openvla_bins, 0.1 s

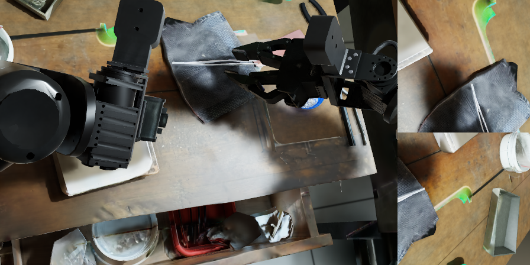R 61 -103 729, -86 -19 47, 33 -92 24, 29. L -86 -32 674, 1 -8 100, 98 22 1, 29. Camera 730, 27 -21 -94

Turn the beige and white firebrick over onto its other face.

123 133 126 142 128 121 78 119 132 125 139 126 150 77
